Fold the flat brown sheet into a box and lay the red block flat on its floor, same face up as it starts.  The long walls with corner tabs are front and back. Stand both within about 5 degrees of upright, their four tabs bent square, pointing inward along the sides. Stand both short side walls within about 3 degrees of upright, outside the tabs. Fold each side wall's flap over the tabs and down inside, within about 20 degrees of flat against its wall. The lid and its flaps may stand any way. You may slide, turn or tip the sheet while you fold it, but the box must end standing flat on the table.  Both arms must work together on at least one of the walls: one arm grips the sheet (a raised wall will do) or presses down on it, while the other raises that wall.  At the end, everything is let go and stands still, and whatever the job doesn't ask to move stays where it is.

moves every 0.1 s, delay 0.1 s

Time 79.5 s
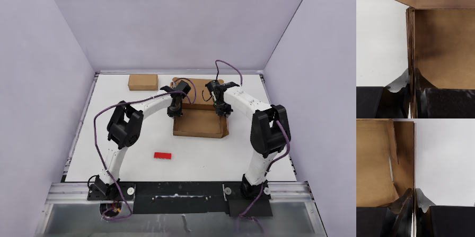C559 R571688373540586532591459496002 L502703377503594534600499494006

R498501501 L497504498
R498501501 L497504498
R498501501 L497504498
R498501501 L497504498
R498501501 L497504498
R498501501 L497504498
R498501501 L497504498
L497504498
R499501501500500501517 L497504498
R499501501500500501517 L497504498
R499500501501500501515 L497504498
R502497502 L497504498
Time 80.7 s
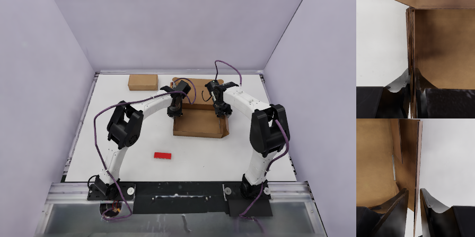C559 R570690372538588530592461499017 L502703377503594534600499494006

R503495502503501499500 L497504498
R504495501503501498500 L497504498
R504495500502501498500 L497504498
R503491498501502498506 L497504498
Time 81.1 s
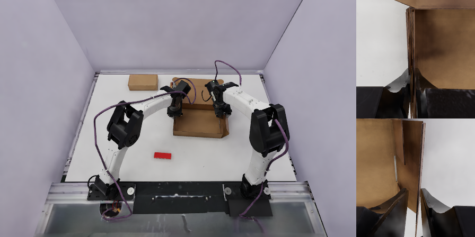C559 R570690373537588531592462498017 L502703377503594534600499494006

R502486495500502497506 L497504498
R495485498501502498511 L497504498
R488485502502503499507 L497504498
R477491503502502507509 L497504498
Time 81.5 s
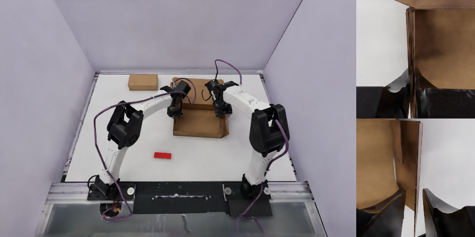C559 R570688373538587531592461497027 L502703377503594534600499494006

R470499501501500515505 L497504498
R473507498499499519500 L497504498
R476508499499499521500 L497504498
R479507500500500522500 L497504498
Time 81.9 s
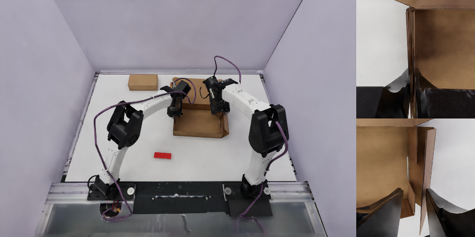C559 R563687375529590533596471497033 L502703377503594534600499494006

R483504499501500522500 L497504498
R491503497502502520500 L497504498
R497502495501502517500 L497504498
R497501496501502512500 L497504498
